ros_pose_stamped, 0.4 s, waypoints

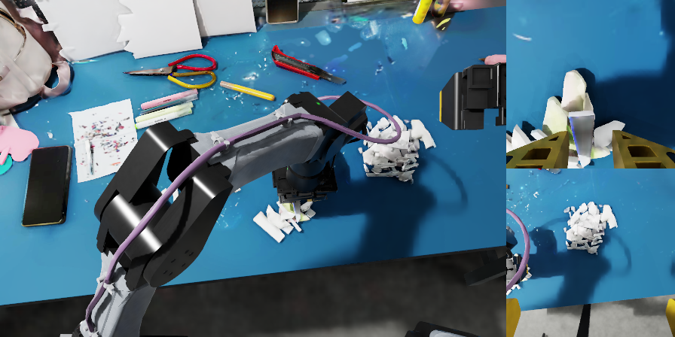R 277 -273 316, 47 2 -89, 1 -100 -2, 93. L 280 -61 31, -1 1 -100, 10 -99 -1, 24. Camera 0 -5 719, 44 4 -90, 2 -100 -3
right_pose: {position: {x: 0.2766, y: -0.2725, z: 0.3162}, orientation: {x: -0.971, y: -0.002, z: -0.240, w: 0.010}}
right_gripper: {position: 0.0930}
left_pose: {position: {x: 0.2797, y: -0.0609, z: 0.0307}, orientation: {x: -0.999, y: -0.050, z: 0.003, w: 0.006}}
left_gripper: {position: 0.0243}

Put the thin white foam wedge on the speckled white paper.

right_pose: {position: {x: 0.2766, y: -0.2725, z: 0.3163}, orientation: {x: -0.971, y: -0.002, z: -0.240, w: 0.010}}
left_pose: {position: {x: 0.2828, y: -0.0571, z: 0.0252}, orientation: {x: -0.999, y: -0.048, z: 0.003, w: 0.006}}
left_gripper: {position: 0.0146}
